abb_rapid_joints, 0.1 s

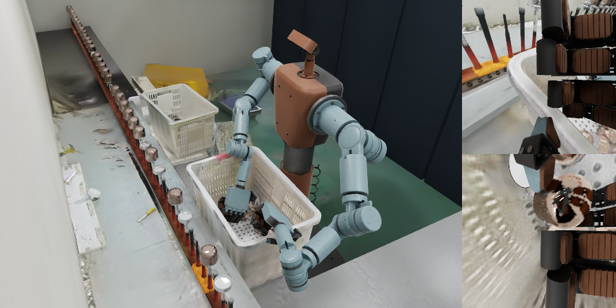R joints 154 -121 -37 29 -110 20 -11, 346 33 75, 18 -79 -58, -74 -50 45, 41, tips -67 -73 106, -82 -128 117, -58 -139 115, -14 -82 63, 5 -93 54. L joints -125 -40 -75 48 -118 -126 -32, 361 421 285, 60 -4 -80, -3 -100 2, 5, tips -72 83 99, -71 112 107, -37 86 74, -12 82 61, 8 91 53. Camera 784 1241 1264, -28 -78 -56, -94 34 0
T_ROB_R: MoveAbsJ [154.1,-121.1,-37.2,28.8,-109.5,20.2,-11.0], vmax, fine, tool0;
T_ROB_R: g_MoveTo 41.3;
T_ROB_R: Set_thumb [-66.9,-73.1,106.2];
T_ROB_R: Set_index [-81.9,-128.3,117.1];
T_ROB_R: Set_middle [-58.5,-138.6,114.5];
T_ROB_R: Set_ring [-14.2,-82.0,62.6];
T_ROB_R: Set_little [5.4,-92.5,54.1];
T_ROB_L: MoveAbsJ [-125.0,-40.1,-75.0,48.3,-118.1,-126.3,-31.7], vmax, fine, tool0;
T_ROB_L: g_MoveTo 4.5;
T_ROB_L: Set_thumb [-72.1,83.4,99.4];
T_ROB_L: Set_index [-71.1,112.4,106.9];
T_ROB_L: Set_middle [-37.3,86.5,74.4];
T_ROB_L: Set_ring [-12.1,82.3,60.8];
T_ROB_L: Set_little [8.5,91.5,52.6];

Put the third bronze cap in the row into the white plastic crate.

T_ROB_R: MoveAbsJ [154.4,-121.2,-38.1,28.6,-108.6,19.9,-11.1], vmax, fine, tool0;
T_ROB_R: g_MoveTo 0.0;
T_ROB_R: Set_thumb [-67.1,-72.4,106.8];
T_ROB_R: Set_index [-81.8,-128.0,117.0];
T_ROB_R: Set_middle [-58.1,-137.8,114.3];
T_ROB_R: Set_little [5.4,-92.3,53.6];
T_ROB_L: g_MoveTo 0.0;
T_ROB_L: Set_thumb [-72.1,83.3,99.5];
T_ROB_L: Set_index [-71.0,112.1,106.7];
T_ROB_L: Set_middle [-37.3,86.7,74.7];
T_ROB_L: Set_ring [-12.1,82.4,60.9];
T_ROB_L: Set_little [8.5,91.6,52.8];
